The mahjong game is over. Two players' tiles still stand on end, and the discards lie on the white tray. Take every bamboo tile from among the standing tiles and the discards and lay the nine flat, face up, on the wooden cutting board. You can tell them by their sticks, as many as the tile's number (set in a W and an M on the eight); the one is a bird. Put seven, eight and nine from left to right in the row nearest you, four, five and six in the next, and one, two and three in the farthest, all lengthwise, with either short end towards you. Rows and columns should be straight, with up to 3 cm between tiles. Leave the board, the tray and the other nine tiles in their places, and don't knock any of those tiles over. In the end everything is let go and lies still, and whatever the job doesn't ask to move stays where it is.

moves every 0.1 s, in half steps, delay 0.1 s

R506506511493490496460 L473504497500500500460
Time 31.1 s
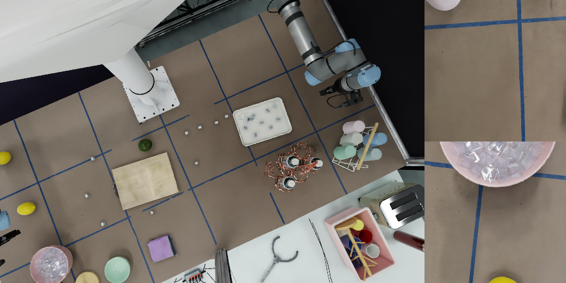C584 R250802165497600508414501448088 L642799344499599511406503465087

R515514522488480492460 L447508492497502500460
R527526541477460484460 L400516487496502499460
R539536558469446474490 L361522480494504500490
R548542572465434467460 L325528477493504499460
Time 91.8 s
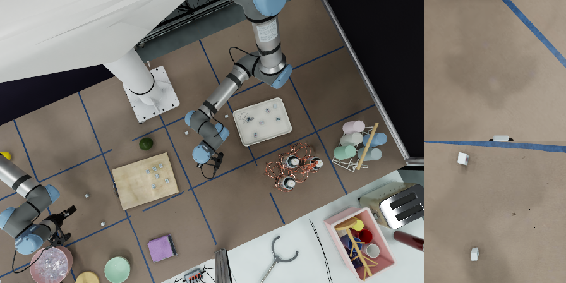C584 R306817193488597523412500452088 L478834261500600500463500407016

L270502407500570500490
L270502407500568500490
L270502407500568500490
L270504407500570500490
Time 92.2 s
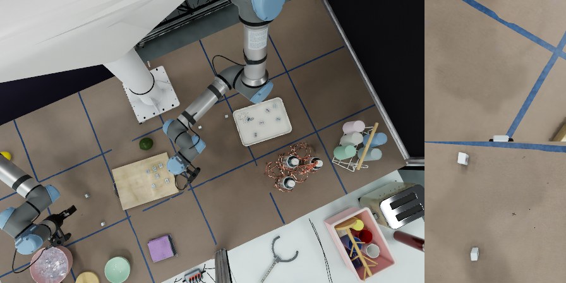C584 R306817193488597523412500452088 L451835250500600500438500422016

L270504407500570500490
L282514412500566500490
L295522416500562500490
L339540435500550500490
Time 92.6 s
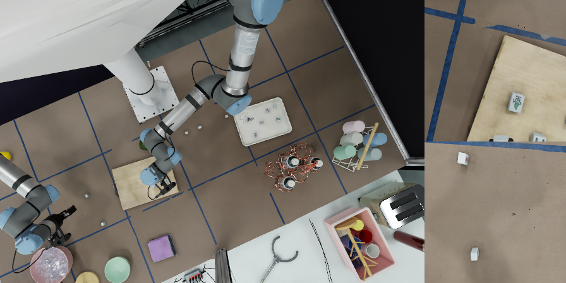C584 R306817193488597523412500452088 L424836238500600500418500442016

L379552453500536500490
L425552472500524500490
L454548485500514500490
L477534492500508500490
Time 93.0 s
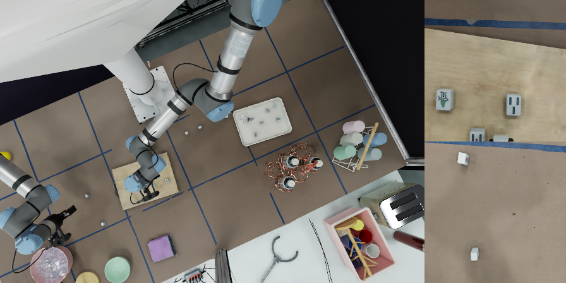C584 R306817193488597523412500452088 L408841232500600500410500457016

L487522496
L493510499
L496504499
L496502499
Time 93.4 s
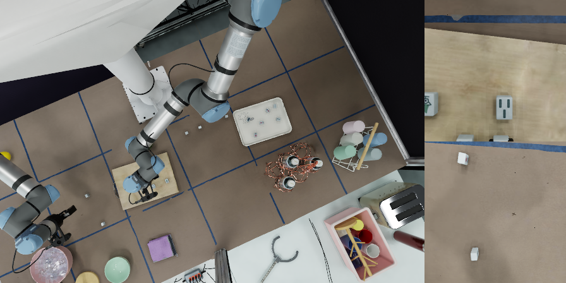C584 R306817193488597523412500452088 L406845231500600500409500459016

hold
hold
hold
hold
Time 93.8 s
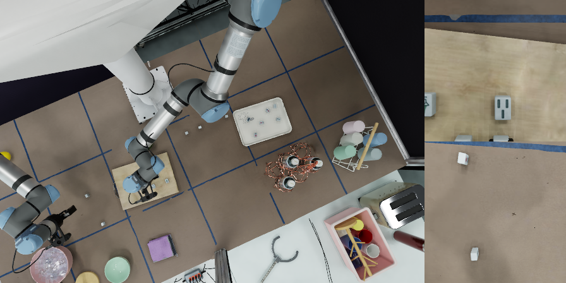C584 R306817193488597523412500452088 L406845231500600500409500459016

hold
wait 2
L501498501500500500514
L501498501500500500513
L509472505500498500513
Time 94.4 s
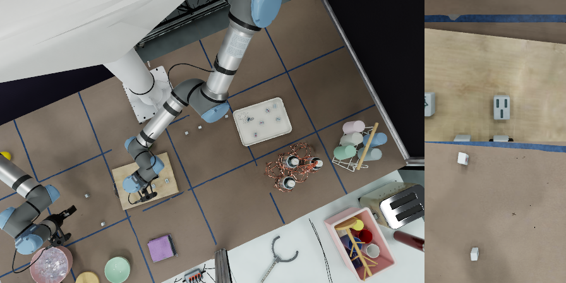C584 R306817193488597523412500452088 L406845231500600500409500459016

L519450509500496500513
L568442530500488500508
L614440548500482500500
L660454569500474500500
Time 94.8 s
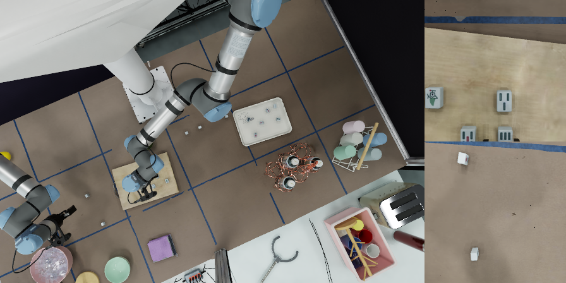C584 R306817193488597523412500452088 L408840233500600500409500458028

L691468585500470500500
L709480596500466500500
L719488600500464500500
L722494602500462500500
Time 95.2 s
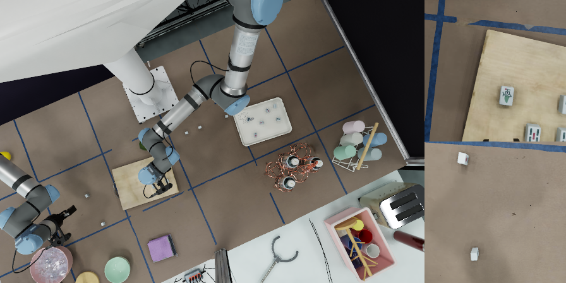C584 R306817193488597523412500452088 L428836242500600500415500448028

L725498602500462500500
L725500602500462500500
L725500602500462500500
L725502602500462500500
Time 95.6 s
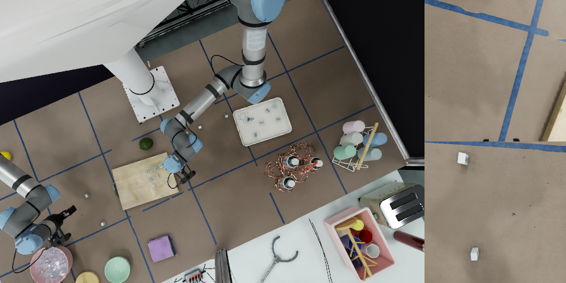C584 R306817193488597523412500452088 L454836254500600500423500436028

L725502602500462500500
L723502604500462500500
L723502604500462500500
L723502604500462500500
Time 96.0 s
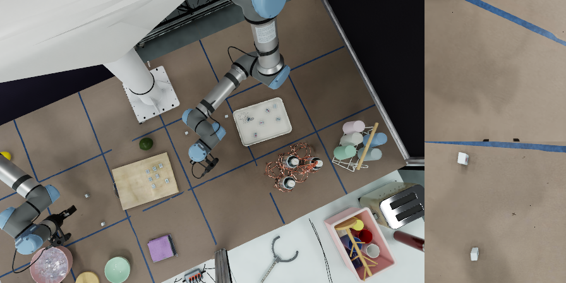C584 R306817193488597523412500452088 L481836266500600500434500425028

L722502602500462500500
L722502602500464500500
L722502602500464500500
L722500602500464500500
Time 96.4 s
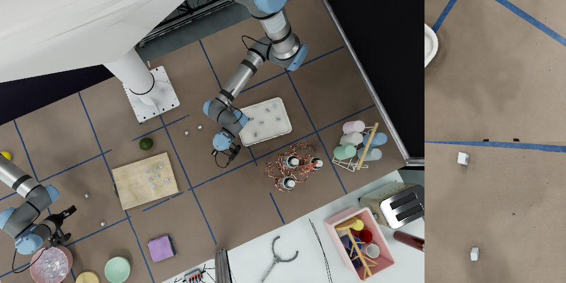C584 R306817193488597523412500452088 L507837279500600500447500415028

L722500602500462500500
L722502602500462500500
L720502604500462500500
L720502604500462500500
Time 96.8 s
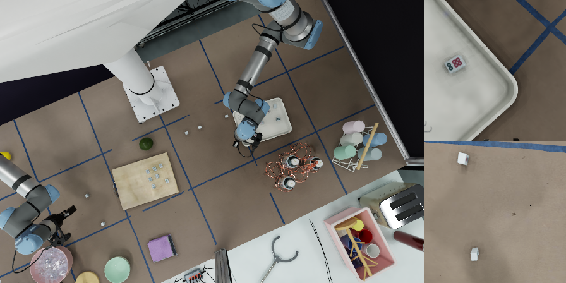C584 R306817193488597523412500452088 L534837291500600500460500408028

L722502605500462500500
L722504605500462500500
L722504605500462500500
L703504596500466500500
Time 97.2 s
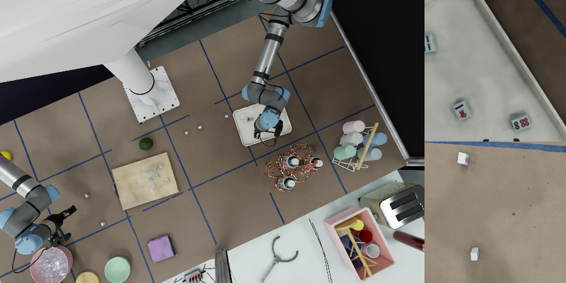C584 R306817193488597523412500452088 L560838303500600500475500403028

L686504588500468500500
L647502571500476500500
L614502557500480500500
L576502538500488500500
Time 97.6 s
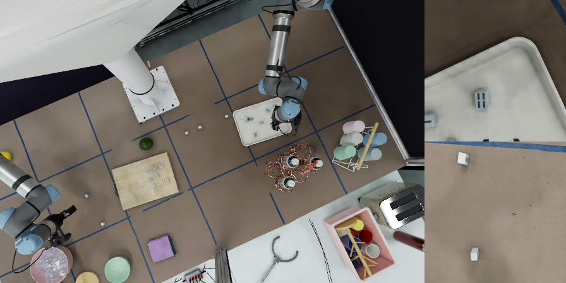C584 R306817193488597523412500452088 L582838313500600500487500401028

L546502524500492500500
L526502513
L516500506
L510500504
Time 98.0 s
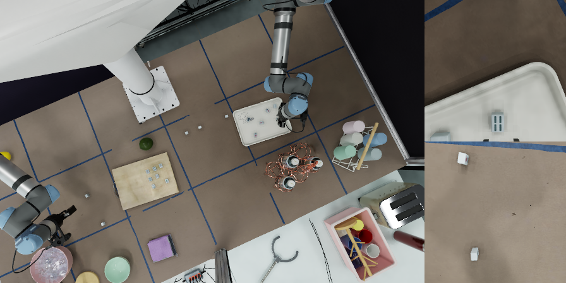C584 R306817193488597523412500452088 L588838316500600500491500400028

L507500504
L506500503
hold
hold
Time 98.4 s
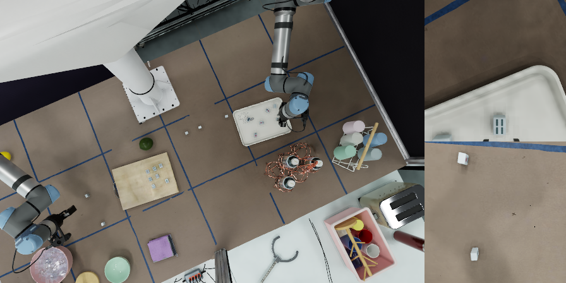C584 R306817193488597523412500452088 L589838317500600500492500400028

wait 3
L501524499
L507548498
L508564497
L508572497
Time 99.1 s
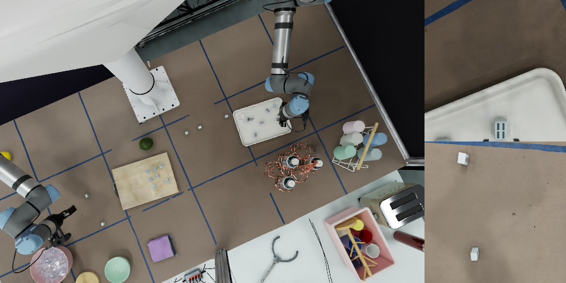C584 R306817193488597523412500452088 L590840317500600500492500400028

L507558498
L504540498
L501524499
L499512499
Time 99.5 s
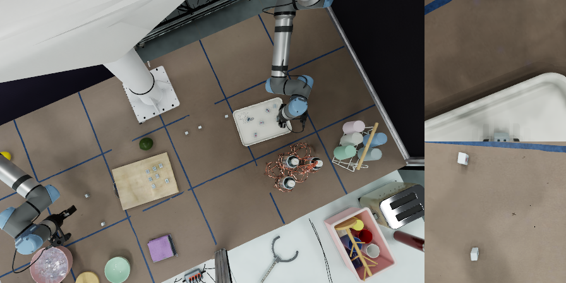C584 R306817193488597523412500452088 L591847317500600500492500400028

L499504499500500500472
L496500499500500500472
L499498499500500500472
L499498499
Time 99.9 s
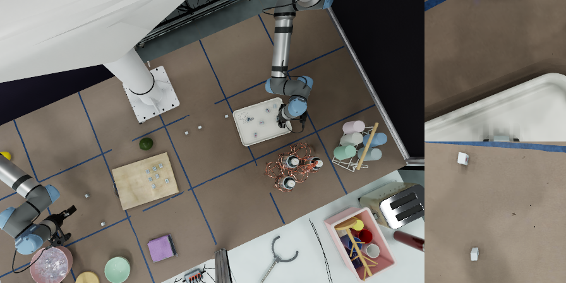C584 R306817193488597523412500452088 L591848317500600500492500400022

L499498499500500500484
L499498499500500500484
L496468499500500500484
L494440497
L455416480500508500490
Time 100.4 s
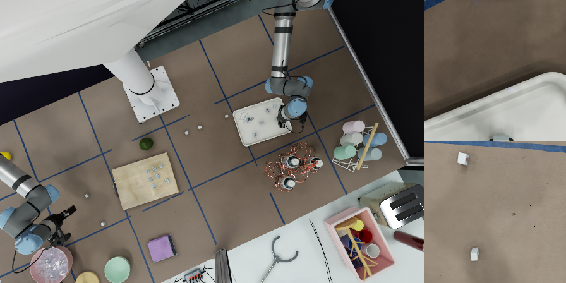C584 R306817193488597523412500452088 L591848317500600500492500400016

L421400465500516500490
L373416442500524500490
L337434425500530500490
L310458414500536500490
